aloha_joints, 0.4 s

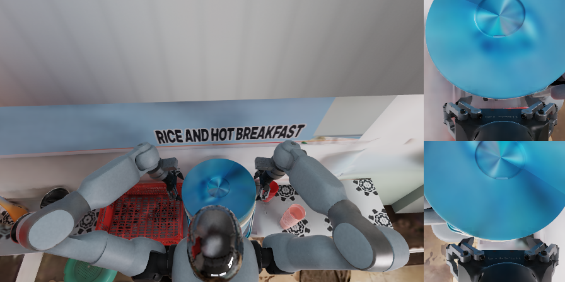R joints -60 -68 34 123 87 -11 -64, 279 -194 413, 1 25 -97, 100 -8 -1, 98. L joints 75 52 -49 -120 -82 23 60, 303 124 394, -3 -36 -93, -100 5 2, 99. Camera -120 9 1395, 56 -2 -83, -5 -100 -1
[1.308, 0.914, -0.852, -2.094, -1.436, 0.396, 1.042, 0.98, -1.046, -1.190, 0.587, 2.146, 1.515, -0.193, -1.111, 0.96]

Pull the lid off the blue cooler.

[1.231, 0.826, -0.756, -2.129, -1.351, 0.352, 1.071, 0.92, -1.053, -1.214, 0.677, 2.203, 1.619, -0.224, -1.019, 0.92]
